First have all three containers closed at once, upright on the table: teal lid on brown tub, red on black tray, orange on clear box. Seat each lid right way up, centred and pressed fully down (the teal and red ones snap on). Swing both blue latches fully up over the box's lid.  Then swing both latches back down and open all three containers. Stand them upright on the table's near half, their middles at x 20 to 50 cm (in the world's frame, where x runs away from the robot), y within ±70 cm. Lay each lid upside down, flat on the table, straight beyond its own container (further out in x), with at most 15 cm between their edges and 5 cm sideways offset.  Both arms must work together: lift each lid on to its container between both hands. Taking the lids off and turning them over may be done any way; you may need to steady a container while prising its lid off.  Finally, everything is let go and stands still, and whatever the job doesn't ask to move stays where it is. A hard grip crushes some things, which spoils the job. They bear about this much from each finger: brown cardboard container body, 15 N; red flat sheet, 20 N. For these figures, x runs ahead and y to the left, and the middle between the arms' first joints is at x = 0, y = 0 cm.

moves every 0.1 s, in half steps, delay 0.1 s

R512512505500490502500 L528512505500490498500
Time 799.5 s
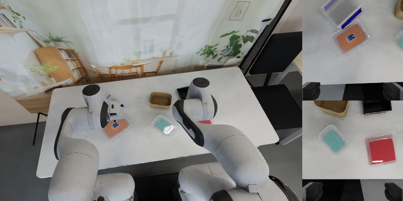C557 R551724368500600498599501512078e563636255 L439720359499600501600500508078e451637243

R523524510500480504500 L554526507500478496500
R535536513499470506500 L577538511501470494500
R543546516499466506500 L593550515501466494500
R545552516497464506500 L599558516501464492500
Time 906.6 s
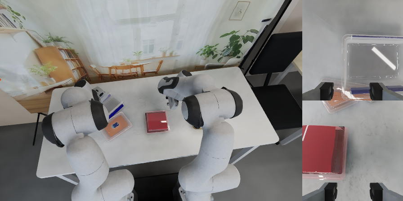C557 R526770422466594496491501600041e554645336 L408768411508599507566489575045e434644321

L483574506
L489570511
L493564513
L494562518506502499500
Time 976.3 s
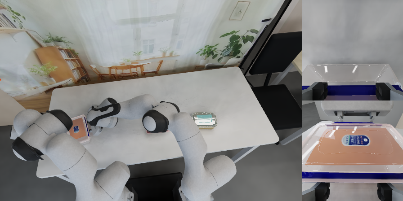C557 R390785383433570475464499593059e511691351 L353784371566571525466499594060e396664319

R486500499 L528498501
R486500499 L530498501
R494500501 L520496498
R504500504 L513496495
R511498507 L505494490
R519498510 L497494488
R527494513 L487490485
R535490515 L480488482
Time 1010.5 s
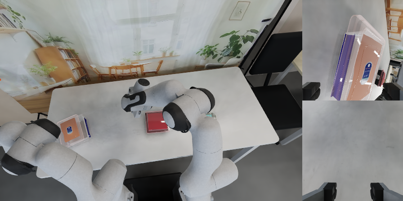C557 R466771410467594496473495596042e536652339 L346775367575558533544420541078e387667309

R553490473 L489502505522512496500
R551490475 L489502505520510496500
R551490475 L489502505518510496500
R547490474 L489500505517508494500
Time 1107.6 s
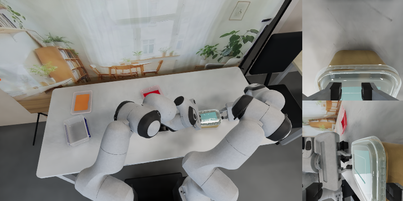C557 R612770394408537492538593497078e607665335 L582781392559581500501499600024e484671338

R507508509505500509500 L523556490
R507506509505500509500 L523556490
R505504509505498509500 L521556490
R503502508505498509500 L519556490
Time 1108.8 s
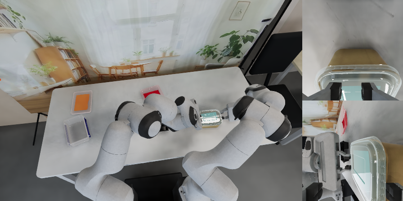C557 R614772394407535491535594499078e609669335 L583781393559581501500499600024e485671338

R498498504 L515556489
R496498504 L513556489
R496498502 L513556489
R496498502 L513556489
L513556489
L513556487
R496496500 L513556487
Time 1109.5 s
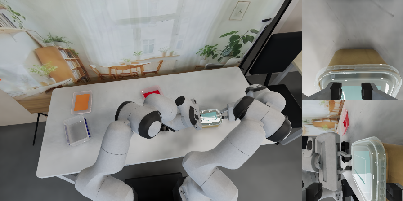C557 R614772394406534492534594500078e610669335 L583781393559581501500499600024e485671338

R496492498502500498500 L513556487
R496488498 L513556487
R496486496504500498500 L513556487
R496480496 L513556487
R494476495504500500500 L513556487
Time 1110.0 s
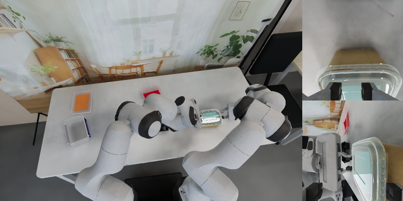C557 R614772395406534492534594501078e610669335 L583781393559581501500499600024e485671338

R495472493 L513556487
R493468493502500502500 L513556487
R493468491502500504500 L513556487
R491466489501500506500 L513556487
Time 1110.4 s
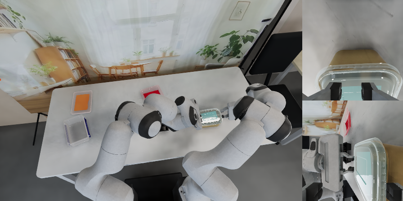C557 R613770395406533493533594502078e610668335 L583781393559581501500499600024e485671338

R491466489499500508500 L513556485
R491468487499500508500 L515556485
R489470487499498508500 L515556485
R487472489497498508500 L515556485
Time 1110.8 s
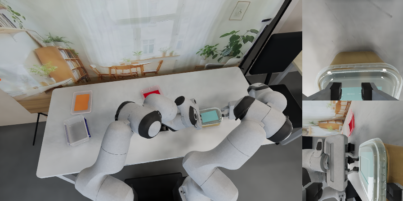C557 R613766396405530494530595503078e610668334 L583781393559581501500499600024e485671338

R483476488497498508500 L515556485
R481480488497498508500 L516556483
R479482488497498508500 L516556483
R477484488495498508500 L516556483
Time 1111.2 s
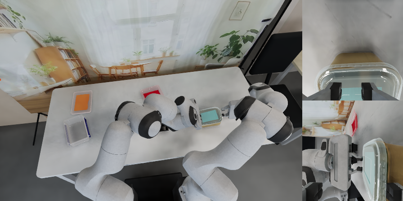C557 R613764396404527494527596503078e610667334 L583781393559581501500499600024e485671338

R477486488495498508500 L516556483
R477488488495498506500 L518556484
R477488488495496506500 L518556484
R477490488495496506500 L518556484
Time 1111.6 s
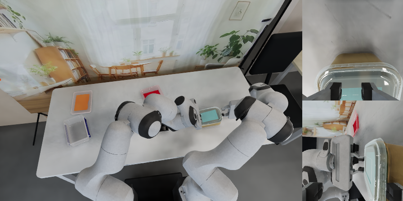C557 R612764396404526494526597503078e610667333 L583781393559581501500499600024e485671338

R479490488496496504500 L518556484
R479490488496496504500 L518556484
R479492488496496504500 L518556482
R479492488496496504500 L518556482
R481496488 L520554484
R485502491496498502500 L520554484
R487506493 L522552484
R488512495496500500500 L524550484
R492516495496500498500 L524550484
R494520497 L525548486
R498526500497500494500 L527548487
R500530500497502494500 L527546487
R502534500497502492500 L529546487
R502538500497502490500 L529544487
R502540500495500487500 L527544489
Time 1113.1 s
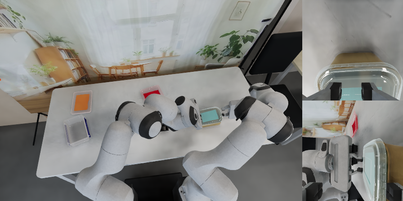C557 R613765396404527495527596503078e610668334 L583781393559581502499499600024e486671337

R502542498495500485500 L527542489
R502542496496498484500 L527542489
R503544494496498482500 L525540488
R503544492496496480500 L525540488
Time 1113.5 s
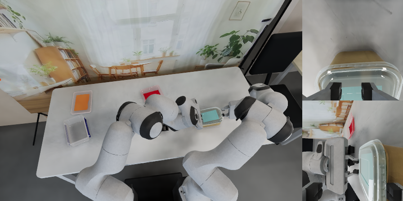C557 R614767397405531497531595503078e610668334 L584781393559581502499499600024e486672337

R503544490496496478500 L523538490
R501544488496496476500 L523536490
R501542486497496474500 L521536490
R502540484497494474500 L519534492
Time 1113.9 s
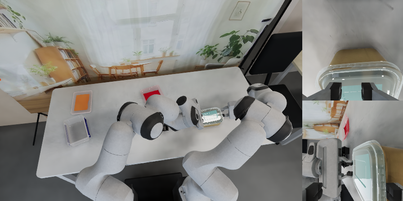C557 R615771398407537498537593502078e610668334 L586781393559581502499499600024e487672337

R500536482497494474500 L517532492
R498530480498494462500 L515538491
R496524478499494450500 L515542491
R494520475500494438500 L515546489
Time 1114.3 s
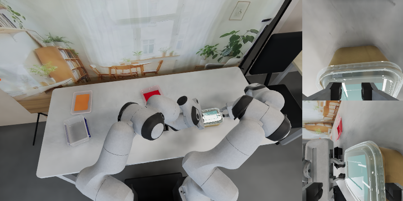C557 R616775399411546498546589502078e607666335 L587781393559581501499499600024e488673337

R495514471500494434500 L515550489
R499510470501494432500 L515554489
R503506468501496432500 L515558489
R507508467499498432500 L517562488
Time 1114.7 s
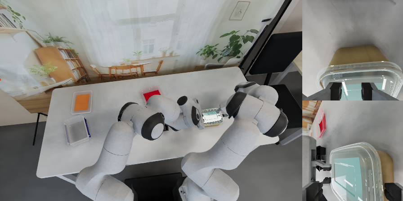C557 R613778400426568498568574505077e599658335 L587781393559581501499499600024e488673337

R509510469499500432500 L517566488
R509510469499500432500 L517570486
R509510471501500432500 L515574485
R511502473499500450500 L513574485
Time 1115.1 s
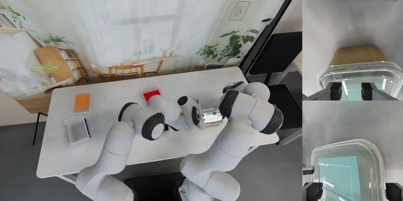C557 R613781399449586498586551505077e590651334 L588781394559580501499499600024e488673337

R512496475499500468500 L511574485
R514490477500502480500 L511574485
R514490477499502486500 L511574485
R514488477497502488500 L511574485
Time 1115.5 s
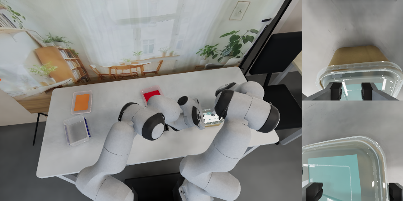C557 R612783398461592499592539506077e585649333 L588781394560580501499499600024e488673337

R514488481497500490500 L511574485
R513490487499500490500 L511574485
R509492493501500492500 L511574485
R504498498 L511574485
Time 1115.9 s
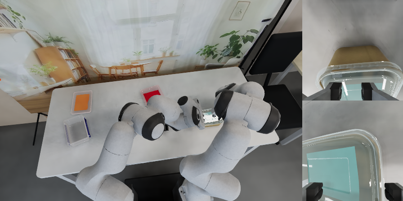C557 R614781396465593498593535505077e584647332 L588781394560580501499499600024e488673337

L511574485
R502504502 L511574485
R502504502 L511574485
R504504502 L511574485
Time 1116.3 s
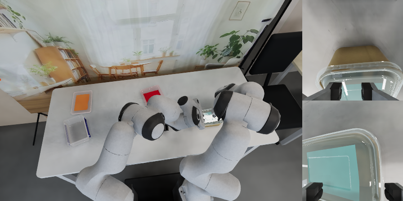C557 R614781395466594498594534505077e583646331 L588781394560580501499499600024e488673337

R502504502 L511574485
R502504502 L511574485
R502504502 L511574485
R502504502 L511574485
R502504502 L511574485
R502504502 L511574485
R502504502 L511574485
R502504502 L511574485
R502504502 L511574485
R502502504 L511574485
R502502504 L511574485
R502500504 L511574485
L511574485
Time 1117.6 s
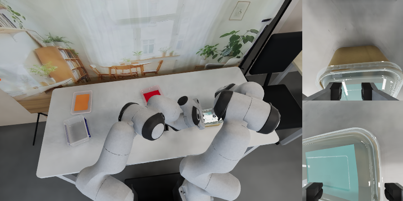C557 R614781395466594498594534505077e584647331 L588781394560580501499499600024e488673337

L511574485
L511574485
L511574485
R499500506500496500500 L511574485
R499500512500492498500 L511574485
R497500514500492498500 L511574485
R494500518500490498500 L511574485
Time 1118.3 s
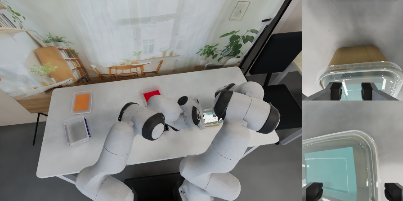C557 R614781396467594498594533506077e584647331 L588781394560580501499499600024e488673337

R492502519500488496500 L511574485
R492502517500488496500 L511574485
R491502513500490498500 L511574485
R489502509500492498500 L511574485
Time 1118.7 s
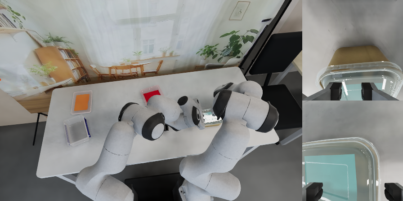C557 R614781398469595497594532510077e583648333 L588781394560580501499499600024e488673337

R491500505 L511574485
R494500503 L511574485
R496500502 L511574485
L511574485
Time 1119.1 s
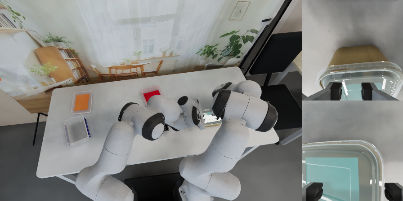C557 R613781399469595496594531512077e583648333 L588781394560580501499499600024e488673337

L511574485
L511574485
L511574485
L511574485
L511574485
L511574485
R496500500 L511574485
R494502499 L511574485
R492502497 L511574485
R488502497 L511574485
R488498497 L513574485
R486496495 L515574485
R488492495 L517574486
R488488495 L519574486
R488484495 L521574486
R488480495 L523574486
R490476495 L525574486
R490474495 L525574486
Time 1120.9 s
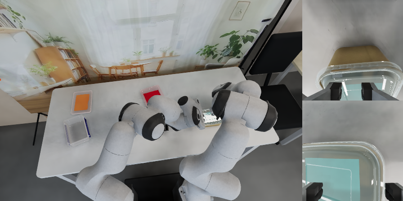C557 R613782400470595496594530514077e583648333 L588781394559580501499499600024e489673337

R490470495 L527574487
R490468495 L527574487
R489466493 L527574487
R489462493 L527574487
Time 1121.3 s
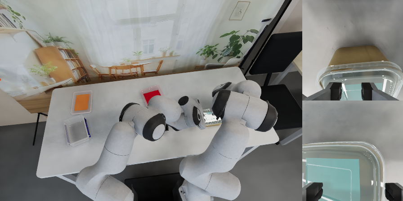C557 R614781400471596496595529514077e583648333 L589781394559580502499499600024e489674336

R487464493 L525574486
R485466493 L523574486
R483470490 L522574484
R483472490497502506500 L520576484
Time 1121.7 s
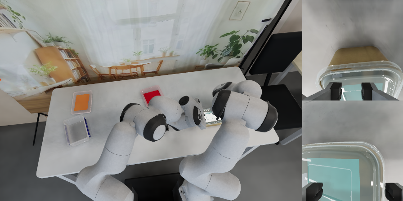C557 R614780400471596497595529514077e583647333 L590781394560580502499498600024e490674336

R481472490497502506500 L520576484
R481474490497502506500 L520576484
R483476490498502504500 L520576484
R483480488 L520576484
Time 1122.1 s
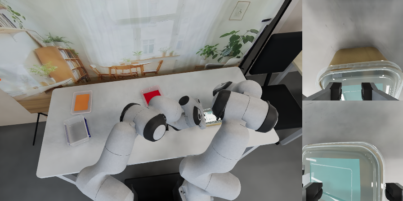C557 R614778401471596497595529515078e582647332 L590781394560580502499498600024e490674336

R483486488 L520576484
R483490488 L520576482
R485492489496502504500 L520576482
R485494489496502504500 L520576482
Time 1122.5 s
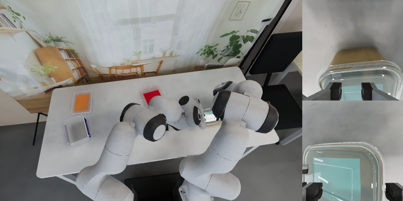C557 R614777401471596497594529515078e582646331 L590781394560580502499498600024e490674336

R485496489496502504500 L520576482
R485496489496502504500 L520576482
R485496489 L520576482
R487494491495502512500 L520572484
R487492493494502520500 L517566486
R488490495494502526500 L517562488
R490490499493502531500 L515558489
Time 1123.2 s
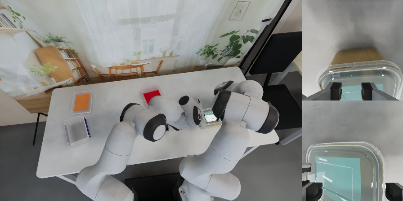C557 R614776400468595495594532514078e582646331 L590781394560580502499499600024e490674336

R492494503495500534500 L515554491
R495498508497500536500 L515550493
R497504510496498538500 L513546493
R501508512498498540500 L513542495
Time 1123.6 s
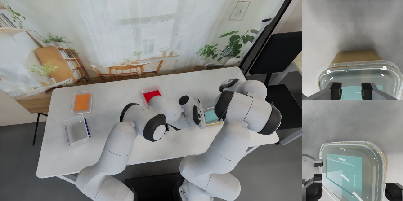C557 R614772399456589492589545512078e584647330 L589781394559580501499499600024e490674336

R503512514498500540500 L512538497
R503512514498500540500 L510534499
R503516514499500532500 L510528499
R503518514502500522500 L508524499
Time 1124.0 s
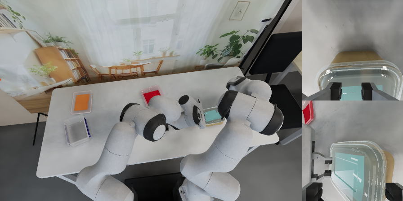C557 R614770399443581489580558511078e588649332 L589781394559580501500499600024e490674336

R502522516502500516500 L508520499
R502522516503500512500 L506514499
R502522516503502510500 L506510499
R503522514503502510500 L504506496
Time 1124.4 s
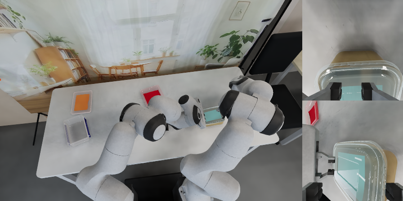C557 R614770399439578488577562511078e590651333 L589781395559580500500500600024e490674336

R503522514505502511500 L502500496
R505522515505502511500 L502494496
R505522515505502511500 L502488496
R505522511503502508500 L500484496
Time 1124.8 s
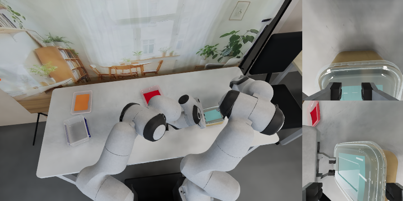C557 R614770399437577489576564511078e591652333 L589781394559581500500500600024e490674336

R507518509 L500484498
R512508505 L498480498
R514498503500500500500 L496476500
R512492501 L496480500
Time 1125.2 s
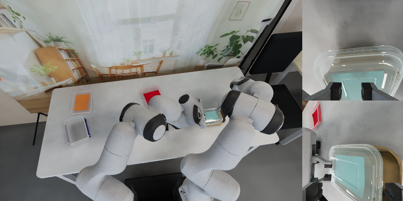C557 R614773401434574490573567511078e594655335 L590779394559580499500501600024e490673336

R506492501 L494484497
R502494498 L494488497
R498498496 L494490495
R499500494 L494492495
